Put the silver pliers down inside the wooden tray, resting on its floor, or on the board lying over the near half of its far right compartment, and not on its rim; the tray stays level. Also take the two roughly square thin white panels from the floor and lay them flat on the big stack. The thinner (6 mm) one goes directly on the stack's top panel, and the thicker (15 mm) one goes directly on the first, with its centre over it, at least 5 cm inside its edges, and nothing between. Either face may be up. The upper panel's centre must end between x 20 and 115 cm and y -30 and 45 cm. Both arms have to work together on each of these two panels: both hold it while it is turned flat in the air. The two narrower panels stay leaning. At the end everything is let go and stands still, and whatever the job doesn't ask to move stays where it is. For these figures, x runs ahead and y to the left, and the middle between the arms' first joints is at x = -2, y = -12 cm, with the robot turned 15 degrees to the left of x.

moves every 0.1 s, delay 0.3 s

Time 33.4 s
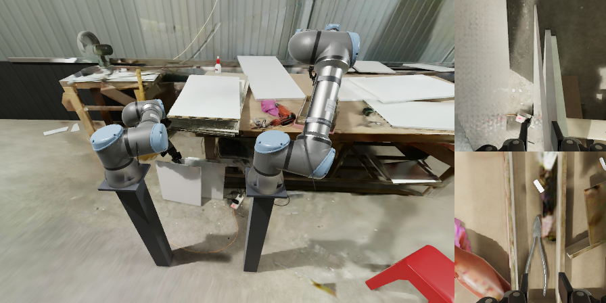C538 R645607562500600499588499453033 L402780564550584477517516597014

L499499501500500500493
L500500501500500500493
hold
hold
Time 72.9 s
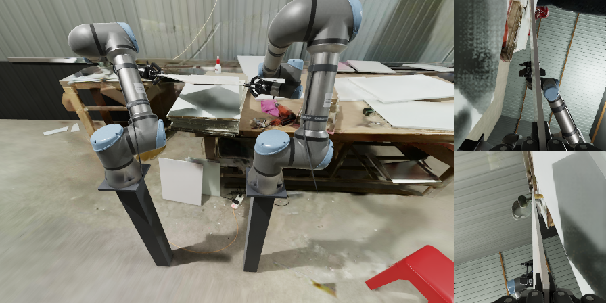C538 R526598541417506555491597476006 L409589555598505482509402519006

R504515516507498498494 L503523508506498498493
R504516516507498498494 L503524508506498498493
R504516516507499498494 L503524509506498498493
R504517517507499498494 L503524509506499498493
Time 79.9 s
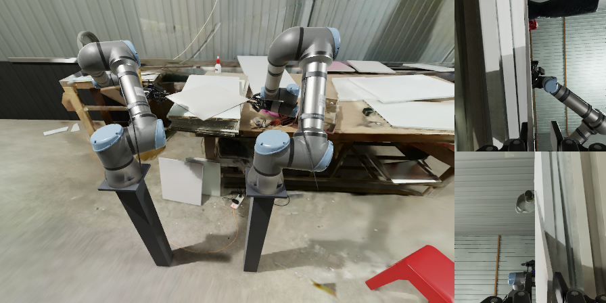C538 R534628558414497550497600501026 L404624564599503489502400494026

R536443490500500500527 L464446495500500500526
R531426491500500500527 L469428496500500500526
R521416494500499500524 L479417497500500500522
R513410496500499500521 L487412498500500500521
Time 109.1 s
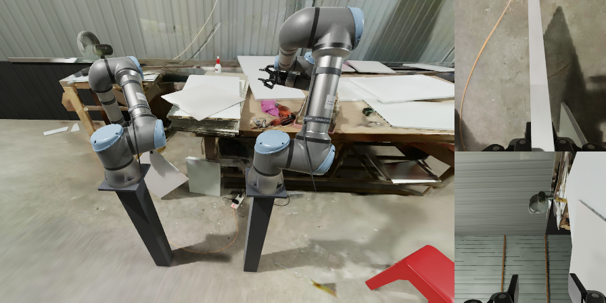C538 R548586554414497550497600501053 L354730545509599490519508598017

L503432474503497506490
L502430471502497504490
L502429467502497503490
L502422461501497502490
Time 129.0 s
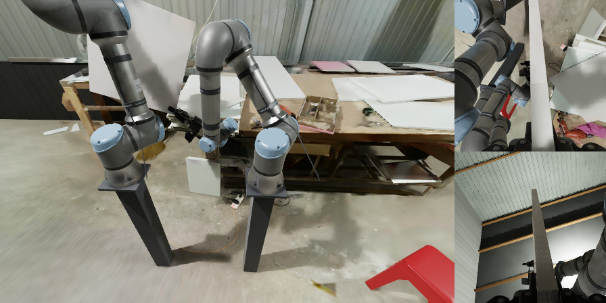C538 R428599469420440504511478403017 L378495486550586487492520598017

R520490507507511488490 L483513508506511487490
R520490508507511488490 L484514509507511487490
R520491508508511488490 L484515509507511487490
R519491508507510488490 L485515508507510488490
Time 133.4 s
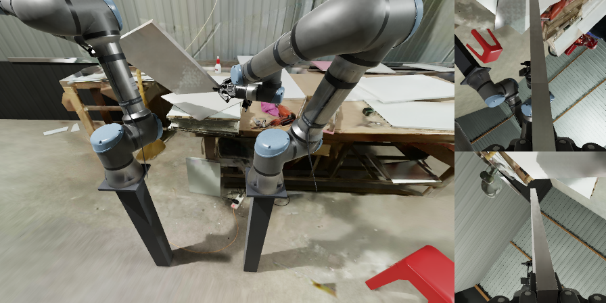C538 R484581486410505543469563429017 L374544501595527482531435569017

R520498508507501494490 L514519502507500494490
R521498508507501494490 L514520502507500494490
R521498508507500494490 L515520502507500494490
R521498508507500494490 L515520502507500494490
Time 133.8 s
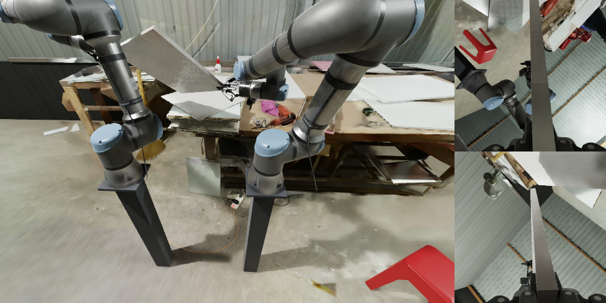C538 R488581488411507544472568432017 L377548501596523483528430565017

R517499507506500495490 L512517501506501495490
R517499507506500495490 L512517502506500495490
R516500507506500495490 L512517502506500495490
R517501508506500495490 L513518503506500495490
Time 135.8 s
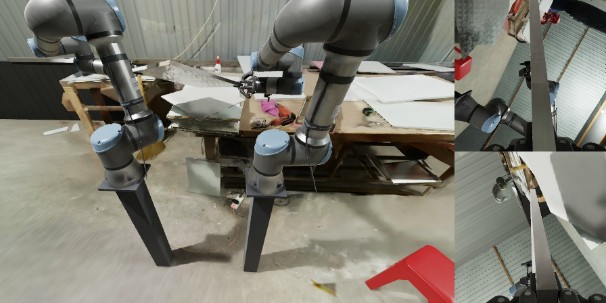C538 R509582497413513547488588453017 L393570505599507487512411544017

R511507510505500498490 L510517507505500497490
R511508511506500498490 L510518508506500497490
R511510512507500498490 L510519509507500497490
R511510512507500497490 L511520510507500497490
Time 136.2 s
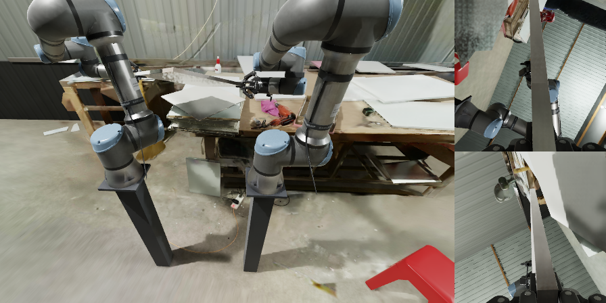C538 R512583499413513547491590457017 L396574506599505487510409539017

R511511512507500497490 L511521510507500497490
R511511512507500497490 L511521510507500497490
R511511512507500497490 L511521510507500497490
R509508510506500498490 L509517508505500498490
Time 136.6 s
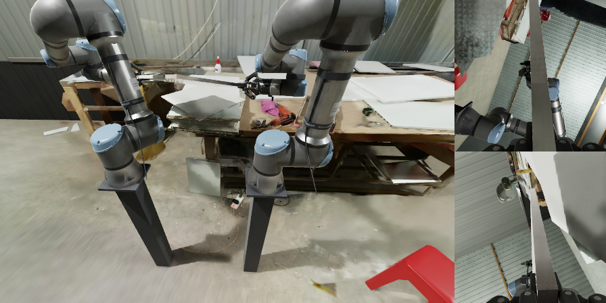C538 R514585501413513548492592462017 L398578508599503487508407535017

R508510510505500498490 L508517509505500498490
R508511511506500499490 L507517509505500498490
R508512512506500499490 L507518511506500499490
R508514513507500499490 L508519512506500499490
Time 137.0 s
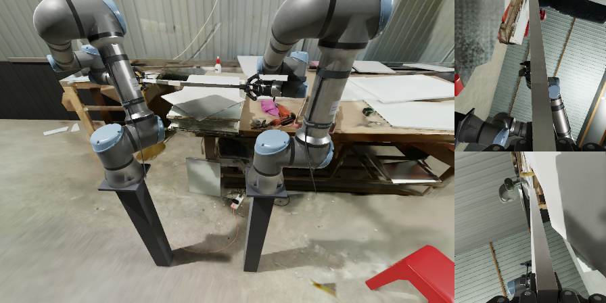C538 R517588504414512549494594467017 L400582511599502487506405530017

R508515513507500499490 L508520512506500499490
R508515514507500499490 L508521513507500499490
R508516514507500499490 L508521513507500498490
R508516513506500498490 L508521513507500498490
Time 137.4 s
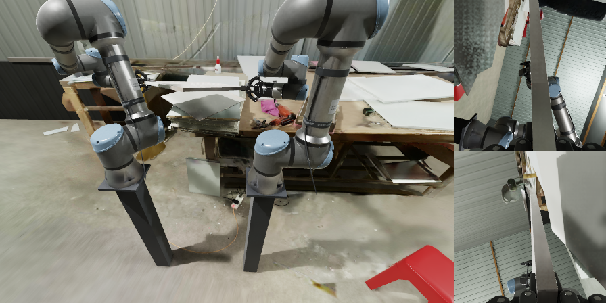C538 R519590507414511550495596471017 L402586513599501488504403525017

R506513510505500499490 L506517511505500499490
R505514511505500499490 L505516511505500499490
R504515511505500499490 L505517511505501499490
R504517512506500499490 L504518512506501499490
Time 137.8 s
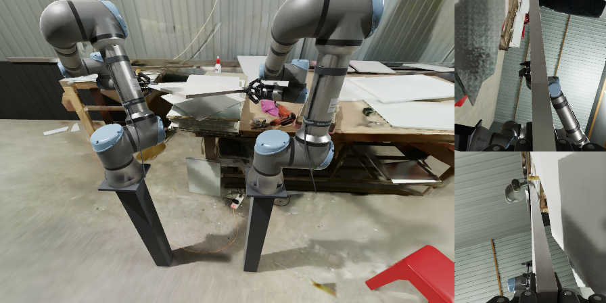C538 R521594510414509550497597478017 L404592516599501488503402519017

R505518513506500499490 L505520513506501499490
R505519513506500500490 L505520514506500500490
R505520513506500500490 L505521514506500500490
R505521513506500500490 L505521514506500500490
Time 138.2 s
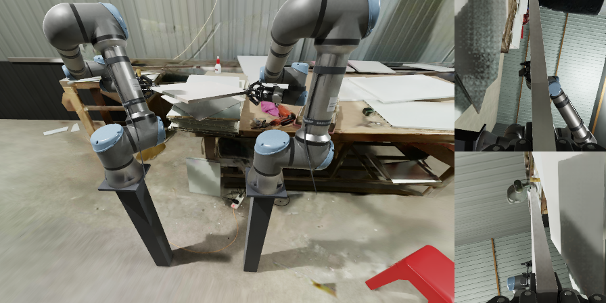C538 R522597512414507551497598481017 L405595519599500487502401515017

R505521513506500500490 L505521514506500500490
R504517510505500500490 L504517511505500500490
R503517510504500500490 L503517511505500500490
R502518509504500500490 L502517511504500500490
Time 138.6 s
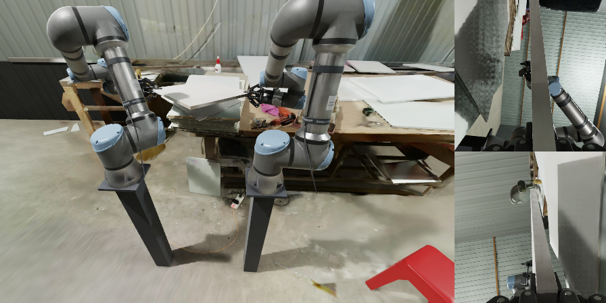C538 R523602516414505551498599486017 L407600522599501487502401510017

R502520510504500500490 L502518511505501500490
R502521510504500500490 L502519512505501500490
R502522510504500500490 L502520512505501500490
R502523511504500500490 L502521512505500500490
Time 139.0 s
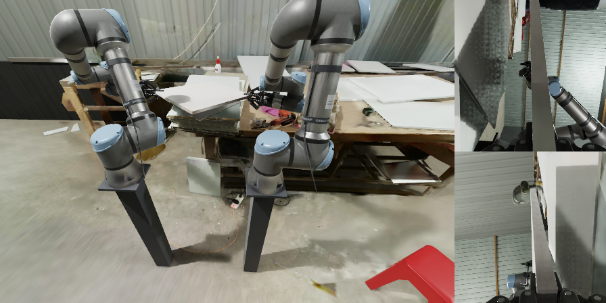C538 R524606519414503551498600491017 L408604525599501487502400506017

R502523510504500500490 L502521512505500500490
R502522510504500500490 L502520511504500500490
R502519508504500500490 L502517509504500500490
R502518507503500500490 L502516508503500500490
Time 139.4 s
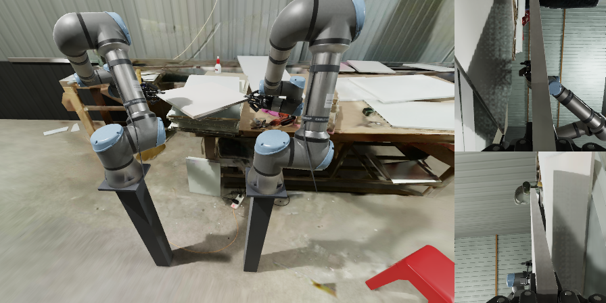C538 R524611521414501551498600495017 L408609528599502487502400502017

R501517506 L501515507
R501516505502500501490 L501514506
R501515505 L501513505502500500490
R501514504 L501512504
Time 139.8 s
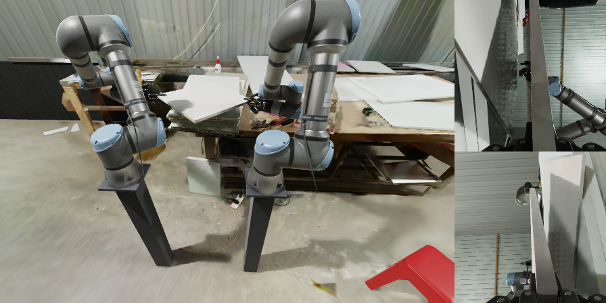C538 R525616523414499551498600498017 L409613530599502487502400499017

R501513503501500500490 L501512504
R500512503 L500511503
R500511502501500500490 L500510503502500500490
R500510502 L500509503
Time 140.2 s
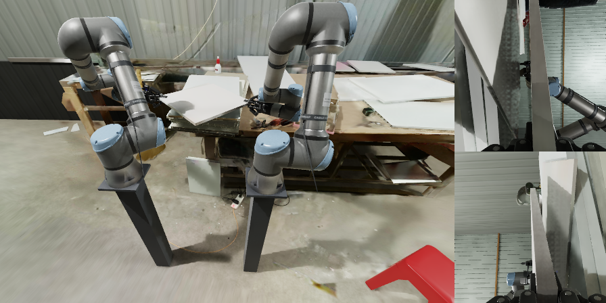C538 R525618524414498551497600499017 L409616531599502487502400498017

R500509503 L500508503
R500508502 L500507503
R500507502501500500490 L500506502
R500507502 L500506502
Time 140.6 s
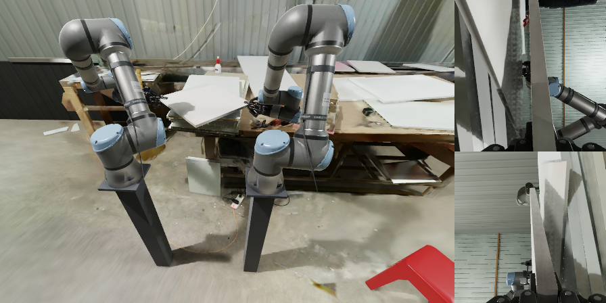C538 R525621525414498551498600500017 L409618532599503487502400496017

R500506501 L500506501
R500506501 L500506501
R500505501 L500505501
R500505501 L500505501
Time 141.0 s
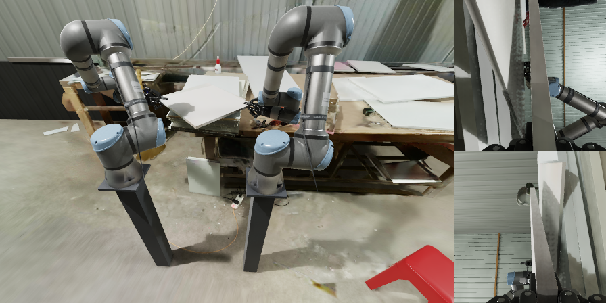C538 R525623525414497551497600501017 L409619532599503487502400496017

R500505501 L500505501
R500505501 L500505501
R500505501 L500505501
R500505501 L500505500
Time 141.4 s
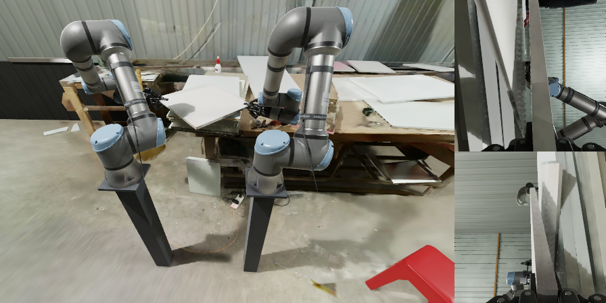C538 R525624526414497551498600501017 L409620532599503487502400496017

R500505501 L500505500
R500505501 L500505500
R500505501 L500505500
R500504501 L500504500
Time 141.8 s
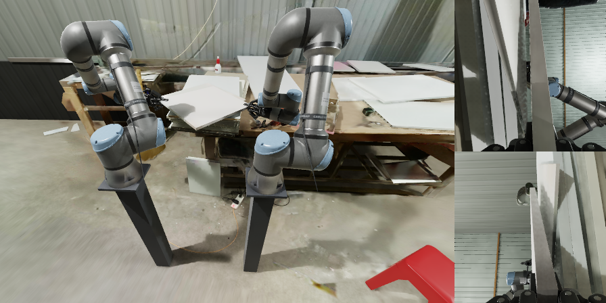C538 R525625526414497551498600501017 L409621532599503487502400496017

R500503500 L500503500
R500503500 L500502500
hold
hold
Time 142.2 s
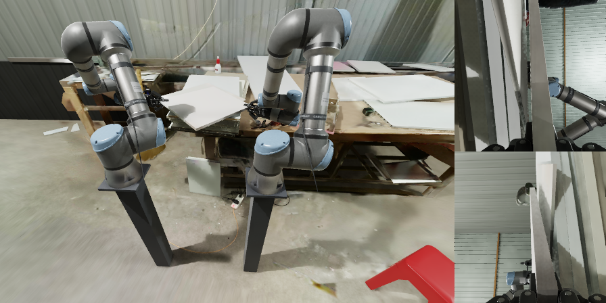C538 R525625526414497551498600501017 L409622533599503487502400496017

hold
hold
hold
hold
hold
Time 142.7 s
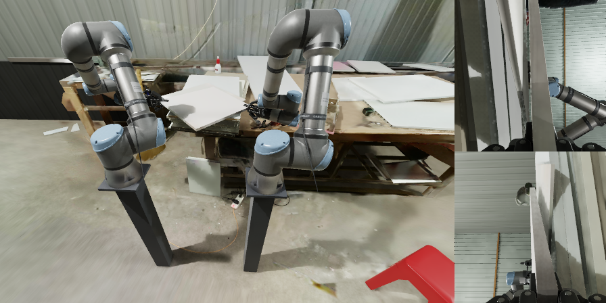C538 R525626526414497551498600501017 L409622533599503487502400496017

R500499500500500500521 L500500500501500501521
R500499500500500500521 L500500500501500501521
R500499500500500500521 L500500500501500501521
R500499500500500500521 L500500500501500500521
R500499500500500500520 L500499500500500500515
hold
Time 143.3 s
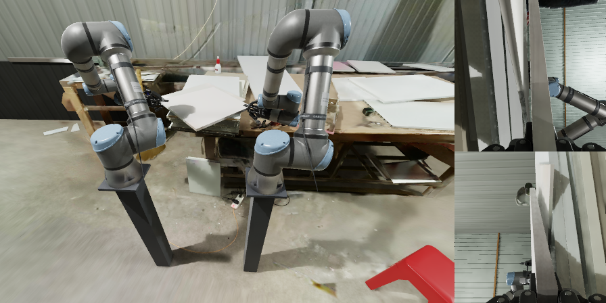C538 R525626526414497551498600501017 L409623533599503487502400495020

hold
hold
hold
hold
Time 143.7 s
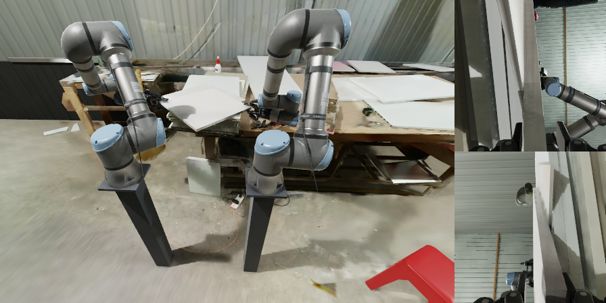C538 R525626526414497551498600501038 L409622532599503487502400495038

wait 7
R506500498 L494500499
R511500496 L488500498
R517500495 L483500498
R521500494 L479501497
R523500494 L477501497
R523501493 L476501496
R524501493 L475501496
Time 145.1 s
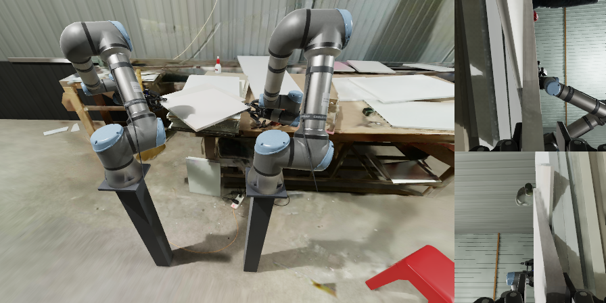C538 R528626525414497551498600501038 L406622532599503487503400495038

R522501493 L477500496
R530484491500500500505 L469483495
R538466489500500500505 L461465494
R536444489500500500515 L464444495500500500515
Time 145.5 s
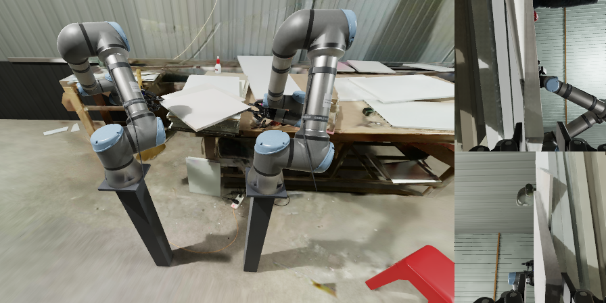C538 R534626523414497551498600501038 L401622532599503487503400495038

R531427491500500500515 L468427496501500500515
R521439493500500500512 L479438497501500500515
R512456496500500500510 L487455498501500500515
R507474497500500500505 L493473498
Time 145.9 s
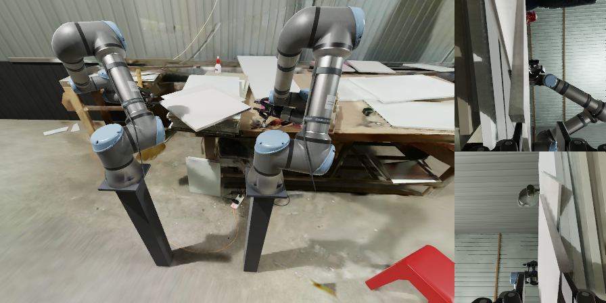C538 R542617521414497552497600501043 L392614531599503487502400496038

R503486499 L497486499
R502493499 L498493499
R501496500 L499497499
hold
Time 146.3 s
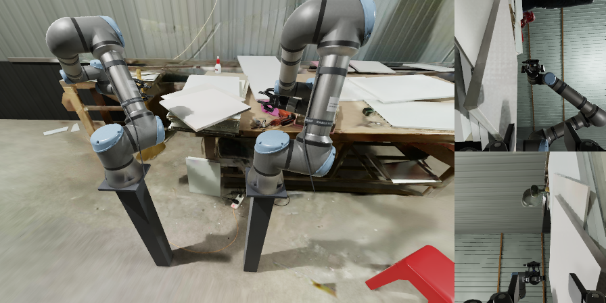C538 R544607519414497551497600501053 L389603530599503487502400495052

hold
L501502500
L501502500
L501502500
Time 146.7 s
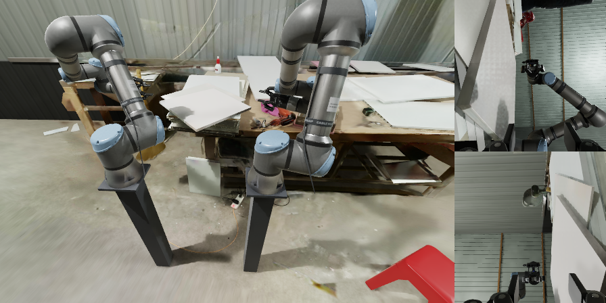C538 R545606519414497551497600501053 L389602530599503487502400495052

L501502500
hold
hold
hold
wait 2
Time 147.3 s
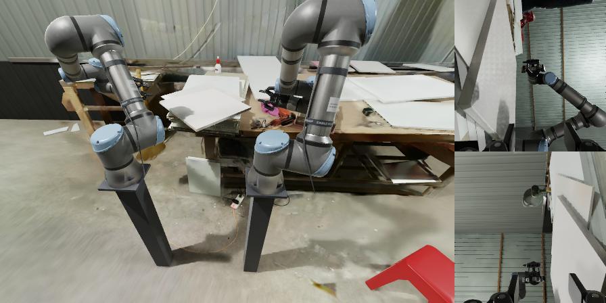C538 R545606519414497551498600501053 L389602530599503487503400494052

hold
hold
hold
hold
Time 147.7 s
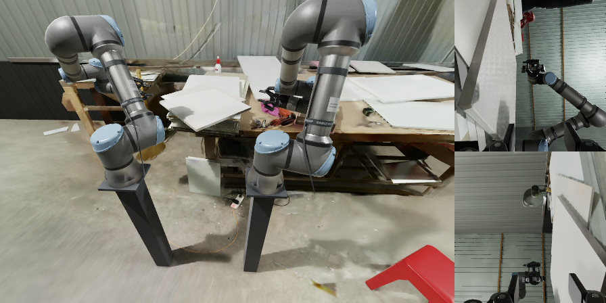C538 R545606519414497552497600501053 L389603530599503487502400495052

hold
hold
hold
hold
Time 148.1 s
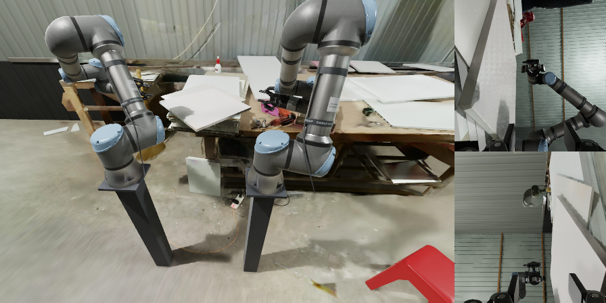C538 R545606519414497552497600501053 L389603530599503487502400495052

hold
